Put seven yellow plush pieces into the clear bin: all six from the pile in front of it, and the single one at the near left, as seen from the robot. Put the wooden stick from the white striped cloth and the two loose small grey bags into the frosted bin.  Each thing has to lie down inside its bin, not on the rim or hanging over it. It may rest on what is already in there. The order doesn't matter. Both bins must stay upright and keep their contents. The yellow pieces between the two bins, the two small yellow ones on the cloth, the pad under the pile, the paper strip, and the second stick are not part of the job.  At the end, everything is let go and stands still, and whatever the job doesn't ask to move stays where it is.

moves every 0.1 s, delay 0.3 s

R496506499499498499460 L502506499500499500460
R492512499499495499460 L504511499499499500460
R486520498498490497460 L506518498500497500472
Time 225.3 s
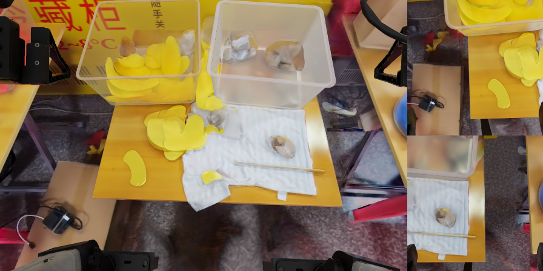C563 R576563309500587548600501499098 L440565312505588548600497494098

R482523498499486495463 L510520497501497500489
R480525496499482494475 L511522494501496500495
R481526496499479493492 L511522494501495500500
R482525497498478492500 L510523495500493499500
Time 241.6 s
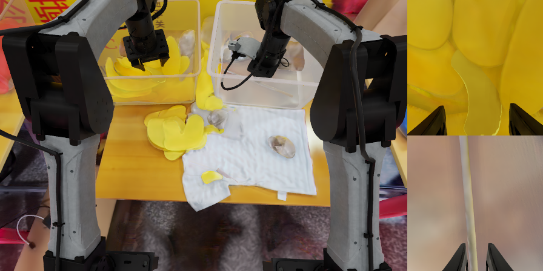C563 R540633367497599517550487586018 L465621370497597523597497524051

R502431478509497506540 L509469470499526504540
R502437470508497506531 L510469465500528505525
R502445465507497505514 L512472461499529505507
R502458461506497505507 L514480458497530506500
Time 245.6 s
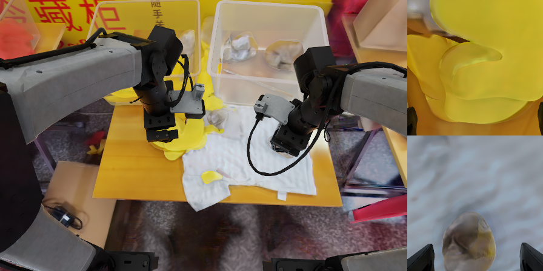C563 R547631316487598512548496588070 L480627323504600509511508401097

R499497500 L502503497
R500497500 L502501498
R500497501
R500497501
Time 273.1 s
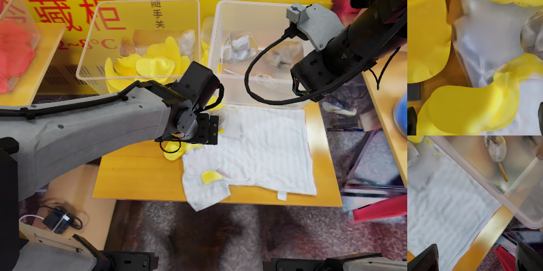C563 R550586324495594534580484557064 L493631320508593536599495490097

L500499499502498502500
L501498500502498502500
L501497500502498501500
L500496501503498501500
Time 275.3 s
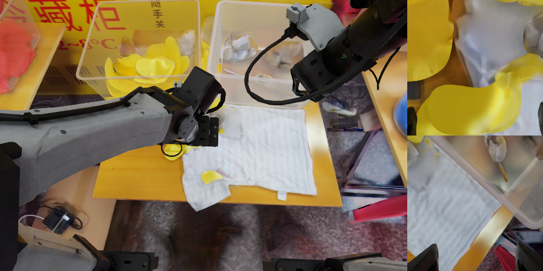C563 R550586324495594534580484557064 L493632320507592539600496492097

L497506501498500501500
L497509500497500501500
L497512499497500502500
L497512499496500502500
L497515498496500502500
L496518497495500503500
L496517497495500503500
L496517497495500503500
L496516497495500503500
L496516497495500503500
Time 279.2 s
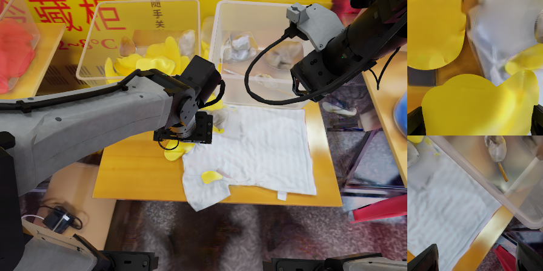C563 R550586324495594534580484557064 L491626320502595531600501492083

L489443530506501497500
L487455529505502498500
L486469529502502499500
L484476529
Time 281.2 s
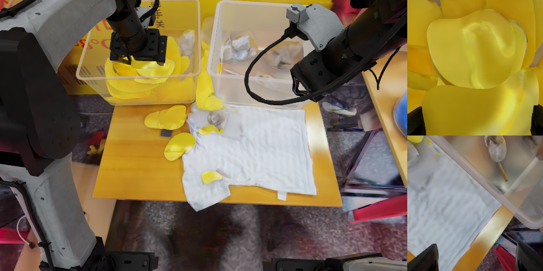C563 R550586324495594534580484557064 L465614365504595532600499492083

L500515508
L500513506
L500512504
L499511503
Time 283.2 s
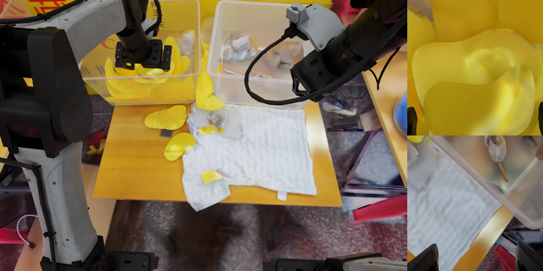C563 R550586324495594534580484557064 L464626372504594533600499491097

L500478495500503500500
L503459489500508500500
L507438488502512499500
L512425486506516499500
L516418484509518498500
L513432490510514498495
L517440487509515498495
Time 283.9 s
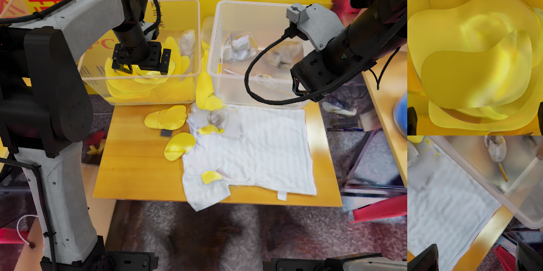C563 R550586324495594534580484557064 L464623365504597523599499486097

L520449479506516498492
L524451471505519498492
L525448468506520498492
L525455462505520498492
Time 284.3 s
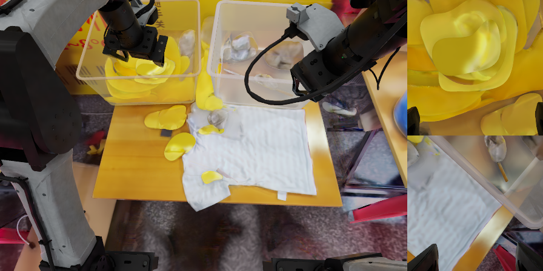C563 R550586324495594534580484557064 L465609360508597524597498475091

L525464458503520499492
L526475456502521499494
L526481455501521499500
L525487455501521499500
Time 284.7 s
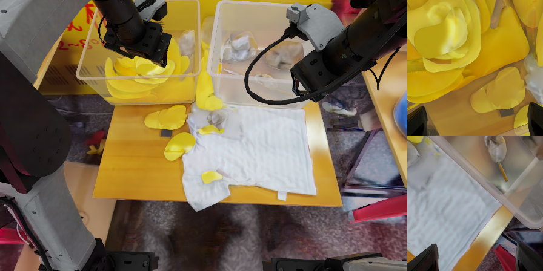C563 R550586324495594534580484557064 L472599351512596523592498460079

L524491456501520498500
L524497459502520498500
L524502463503520497500
L522509466502519498500
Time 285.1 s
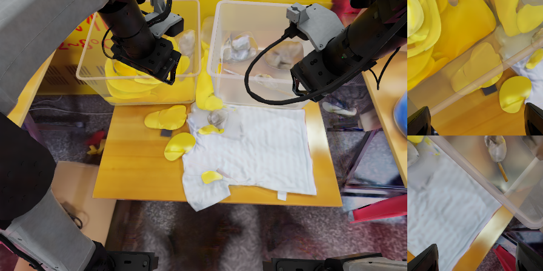C563 R550586324495594534580484557064 L479599337515597517583497445075

L520514468502519498500
L517518473502518498500
L515520476502518497500
L514522481502517497500
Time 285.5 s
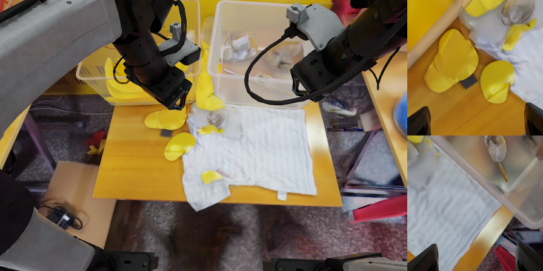C563 R550586324495594534580484557064 L485605326518598512573495432075

L513524483501517497500
L511523487501515497500
L510521490501514498500
L509519492501512498500
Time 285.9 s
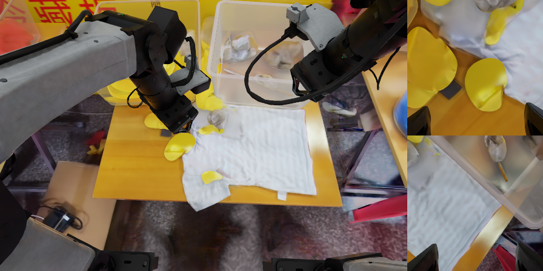C563 R550586324495594534580484557064 L488617320519598508562494422075

L508518493500510498500
L507516493499509499500
L507512494499508499500
L507509495500507498500
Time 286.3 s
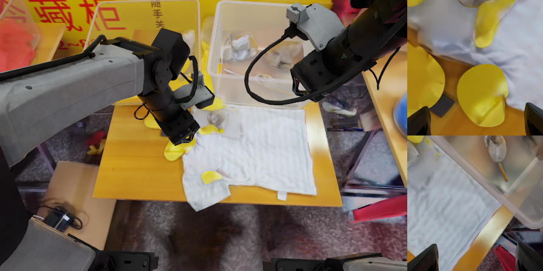C563 R550586324495594534580484557064 L490625318521597508555495416075

L507508495500506498500
L506507495499505498500
L506507496499505498500
L506505496500505498500
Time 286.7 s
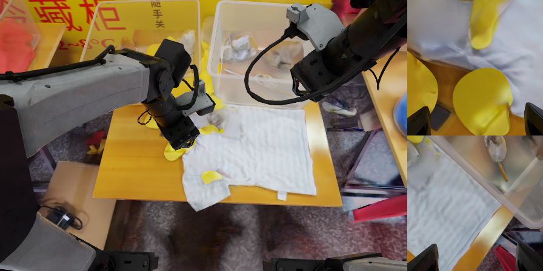C563 R550586324495594534580484557064 L490630318521598506552494415075

L506503496500504498500
L505502496500504499500
L506501496500504499500
L505501496500504499500
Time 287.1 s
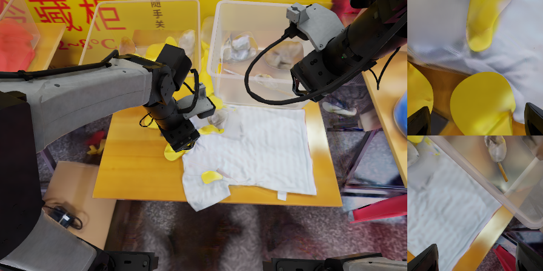C563 R550586324495594534580484557064 L490633318521598506551494414075

L505499496500504498500
L506499496500504498500
L506499497500504498500
L506498497500504498500
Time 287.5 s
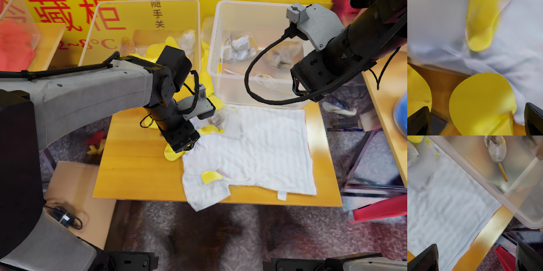C563 R550586324495594534580484557064 L490634318521598505551494414075

L505498497500503499500
L504499498
L502499499
hold
hold
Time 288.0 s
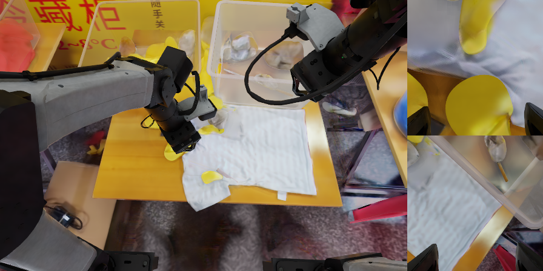C563 R550586324495594534580484557064 L491634317522597505548493413075

hold
L500502500501503501500
L500504500502505502500
L500507500501506503500
L499509500500506503500
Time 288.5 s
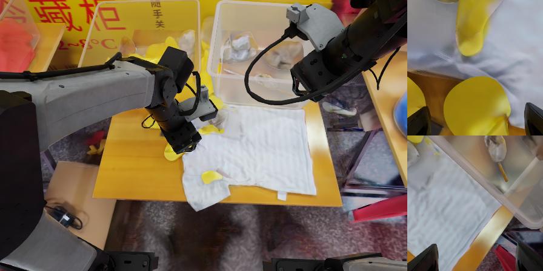C563 R550586324495594534580484557064 L492634317523597504548493412075

L497509501500504503500
L497509501500502503500
L496509500499501503500
L496509500499500503500
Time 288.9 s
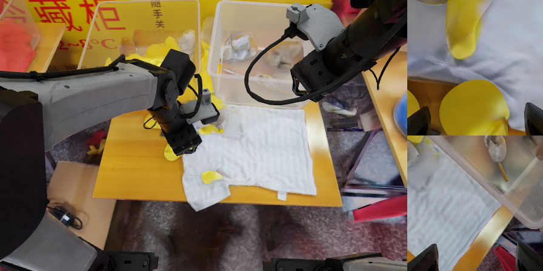C563 R550586324495594534580484557064 L492635316522597503543493410075

L496509499499500503500
L496508500499500503500
L496507500499500503500
L497506501499500503500
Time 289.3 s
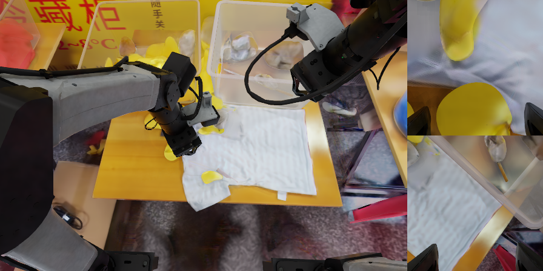C563 R550586324495594534580484557064 L492637316521598502541493409075

L497504501
L497503502
L497502502500499502495
L497502502500499502495
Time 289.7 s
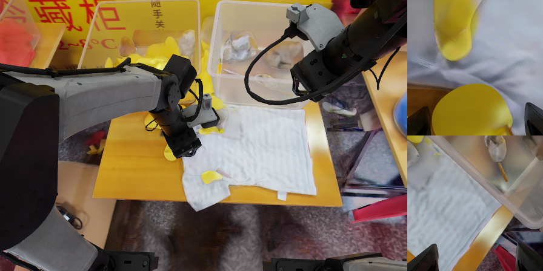C563 R550586324495594534580484557064 L492639315521598500541492409075

L497501502501499502492
L497501502501499502492
L498501502500499502492
L497501502501499502492
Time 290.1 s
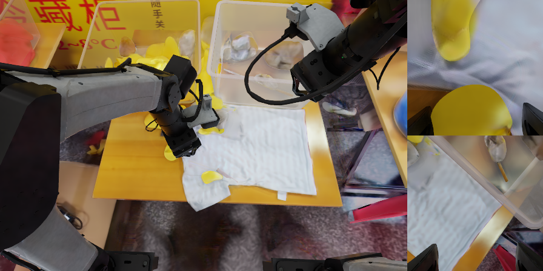C563 R550586324495594534580484557064 L492639315521598500541491409069

L497501503501499502492
L497501503501499502492
L497501503501499502492
L497501503501499502495
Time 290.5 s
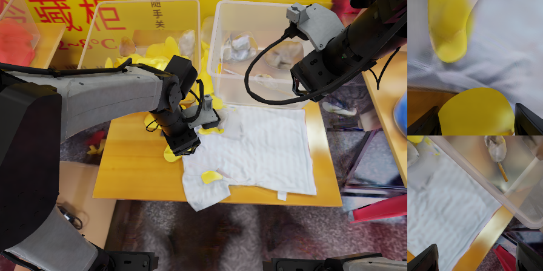C563 R550586324495594534580484557064 L492639315521598500541491409059

L497501503501499502495
L497501503501499502506
L497501502
L497501502
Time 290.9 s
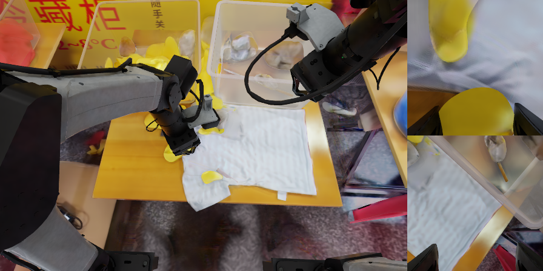C563 R550586324495594534580484557064 L492639315521598500541491409058

L497501502
L497501502
L497501502
L498501502
L498501502
L498499503
L498496504502499500500
L499492505503499500500
L500489505504499499500
L500478505505499499500
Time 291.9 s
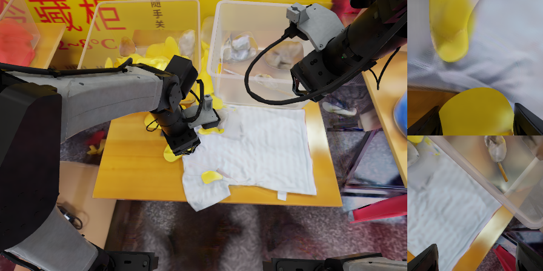C563 R550586324495594534580484557064 L492639315520598500541492409058

L500467505505499498500
L500448509507499497500
L504430514510500494500
L504421521513500492500
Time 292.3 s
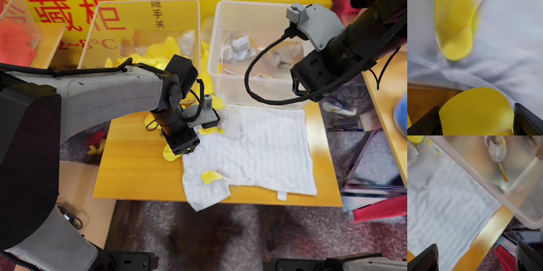C563 R550586324495594534580484557064 L491638315518598501541493409058

L502421523514500492500
L496427526512501493500
L493431528512501494500
L491439530511502494500
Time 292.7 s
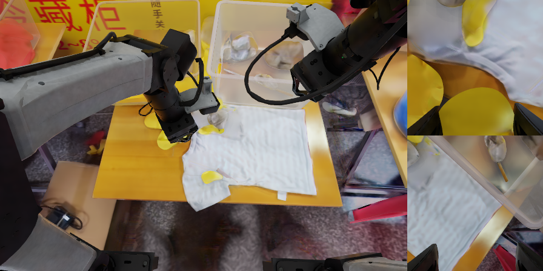C563 R550586324495594534580484557064 L490622318517598506541499409058

L491448529510502495500
L490459530507502495500
L490468530505503496500
L489475531504503496500
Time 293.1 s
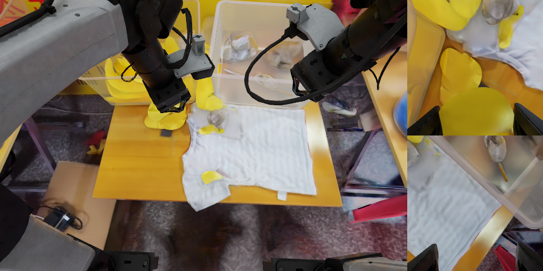C563 R550586324495594534580484557064 L487603328519597517543508410058

L490477532504503496500
L490481534503503496500
L490485534502503495500
L490492534501504495500
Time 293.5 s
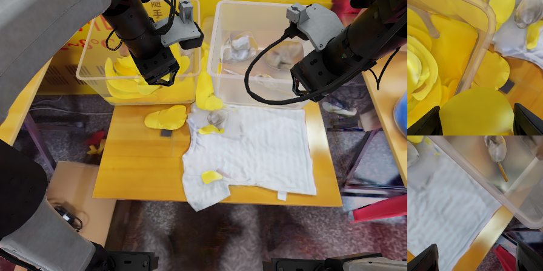C563 R550586324495594534580484557064 L482595339518596521543512411058

L490497533501504495500
L492504532501504494500
L494508530501504494500
L496514526500504494500
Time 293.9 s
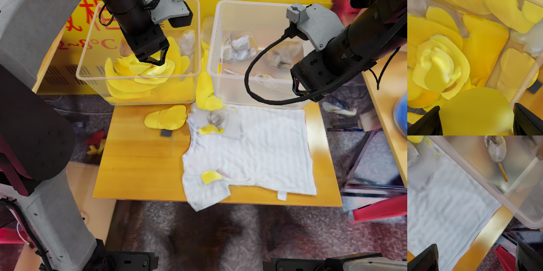C563 R550586324495594534580484557064 L477594352516596523544514411058

L497517523500504494500
L498521519500503493500
L499522519501503493500
L501523515501503493500
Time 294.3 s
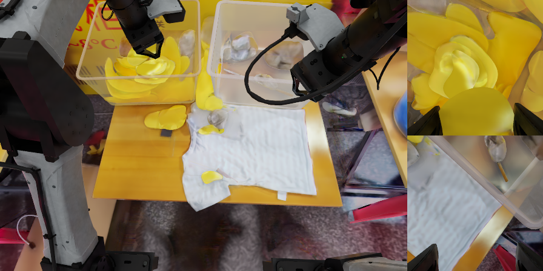C563 R550586324495594534580484557064 L473601363516596522543513411058

L502524509499503494500
L503523504497503494500
L504520501497503494500
L504517500498502493500
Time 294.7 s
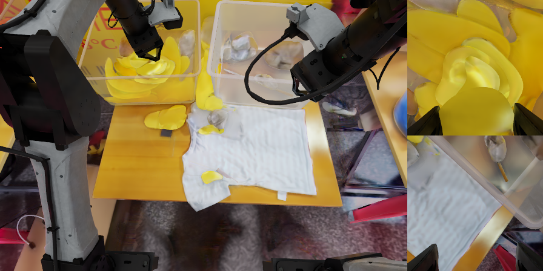C563 R550586324495594534580484557064 L471610370516596523542515411058

L504513499498502493500
L504510498498502493500
L504508498499502493500
L504508498499502494500
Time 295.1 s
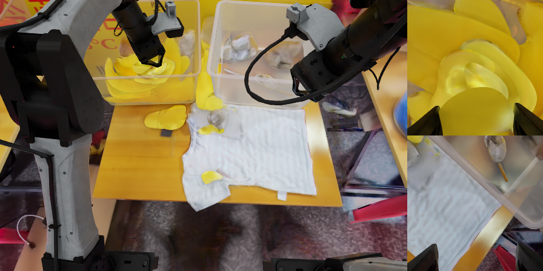C563 R550586324495594534580484557064 L470617371516596522542513410058

L504508497498502494500
L504504498499502494500
L504504497499502494500
L504505497498502494500
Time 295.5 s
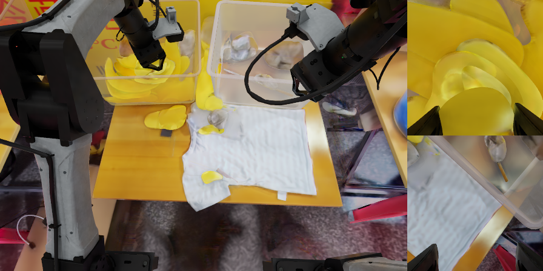C563 R550586324495594534580484557064 L470621372516596521542513410058

L504503497498502494517
L504501498499502494517
L504499498499502494510
L504498498499502494500
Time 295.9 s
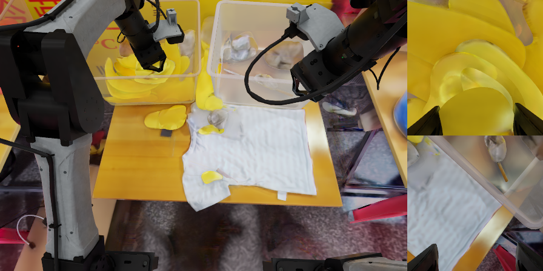C563 R550586324495594534580484557064 L470622372516596521542513410061

L504498498500502494500
L504498498500501493500
L504498497499501494500
L504495498500501496500
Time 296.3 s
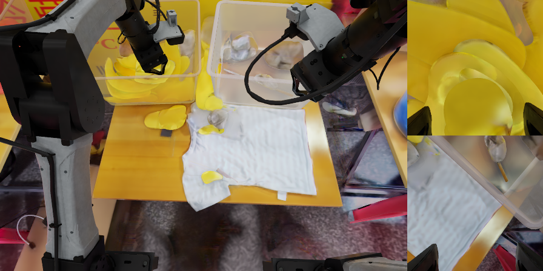C563 R550586324495594534580484557064 L470623372516596521542512410074

L504494499501501497500
L503495499
L501495499
L500494500
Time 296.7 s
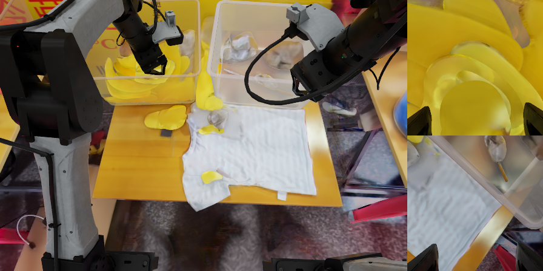C563 R550586324495594534580484557064 L471623371521596520542510410074

L499494501
L499494501
L499493502
L499493501
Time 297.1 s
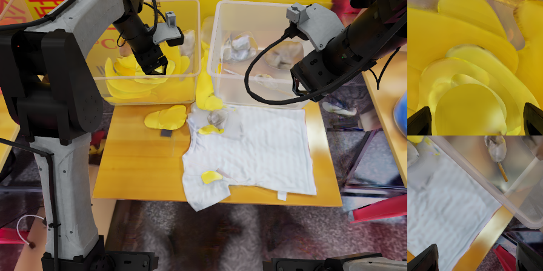C563 R550586324495594534580484557064 L471624371522596519541508409074

L500493501
L500494501
L499496501
hold
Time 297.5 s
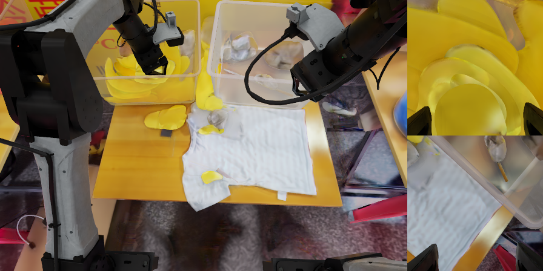C563 R550586324495594534580484557064 L471624371522596519541508409074

hold
hold
L500490500
L500478499500499500500
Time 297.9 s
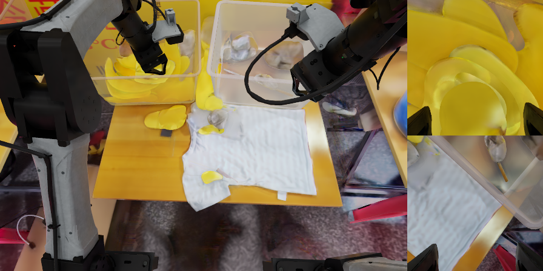C563 R550586324495594534580484557064 L471622371522595520541510409074

L502458496504494496500
L503446493508489493500
L505442482510484489500
L508445475510481487500
L509461467507481485517
L511475465505481485517
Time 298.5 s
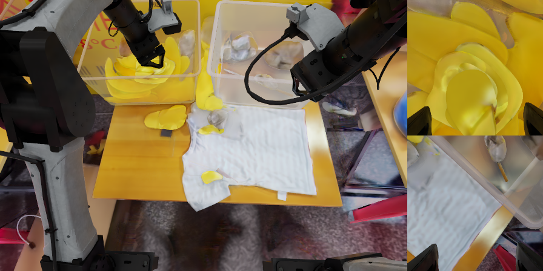C563 R550586324495594534580484557064 L471610369523594526546513412074

L512487462504481485508
L515491461504481485500
L516495459504481484500
L515498458504480484500
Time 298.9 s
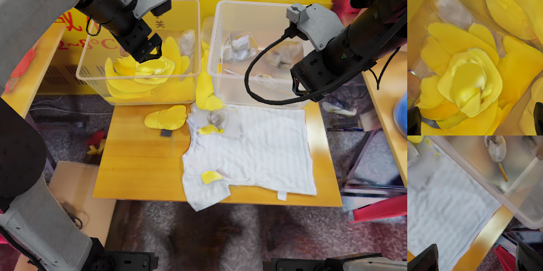C563 R550586324495594534580484557064 L471594360528585545563520425090

L512508459504479485500
L511515460504479486500
L508525464503478487500
L506532468502478487500
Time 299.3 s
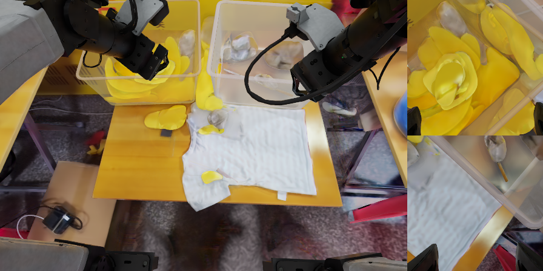C563 R550586324495594534580484557064 L476589347532574560577517438090

L503540476502478488500
L501546481502479489500
L499550488501480490500
L498552493500481491500
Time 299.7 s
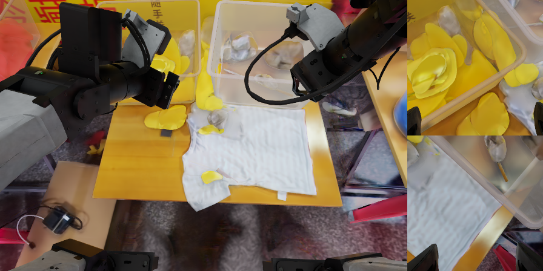C563 R550586324495594534580484557064 L480593335532561572588510453090

L497552499500483493500
L496557503498485494500
L495559504495488498500
L496554504493492500500
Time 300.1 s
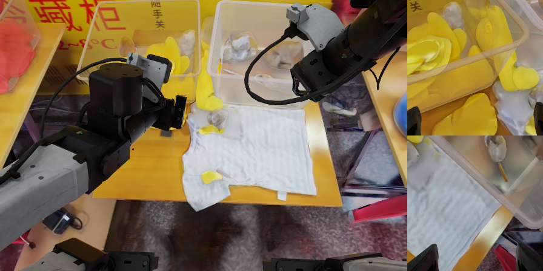C563 R550586324495594534580484557064 L482604332527550582594502467090

L497544504494495501500
L498538503495496501500
L497534502495497502500
L496531501494497502500
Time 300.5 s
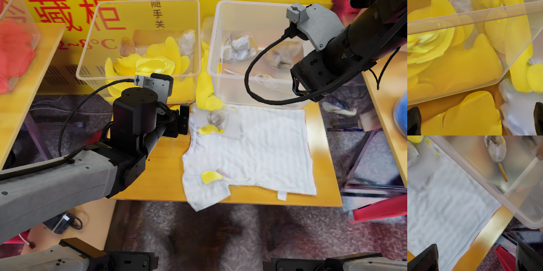C563 R550586324495594534580484557064 L481617334522548585597498476090

L496528501495497502500
L497525501496497501500
L496525501495497502500
L495525500495497502500
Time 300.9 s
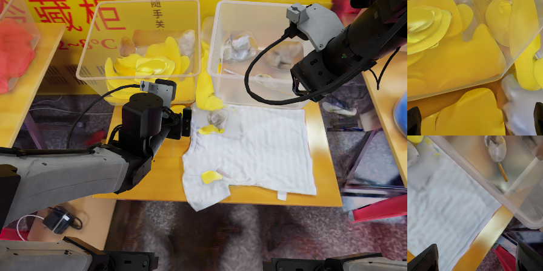C563 R550586324495594534580484557064 L482623336522548585597498476090

L495522500496497502500
L495520500496497501500
L495520500495497501500
L495519499495497502500
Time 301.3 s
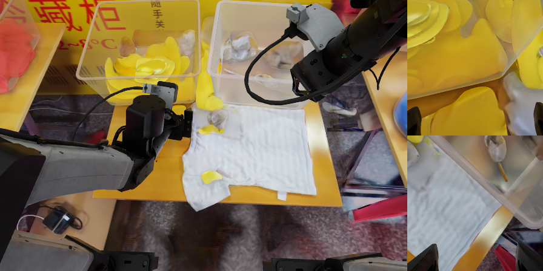C563 R550586324495594534580484557064 L482626337522548585597498476090

L496517499496498501500
L496515500497498501500
L496516499496498501500
L496517498495498501500
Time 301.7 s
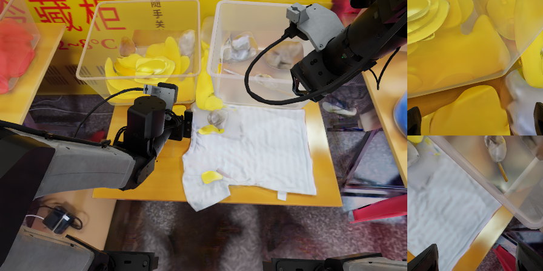C563 R550586324495594534580484557064 L482627337521549585597498477090

L496516498495498501500
L497513499497498501500
L498507499
L498504500
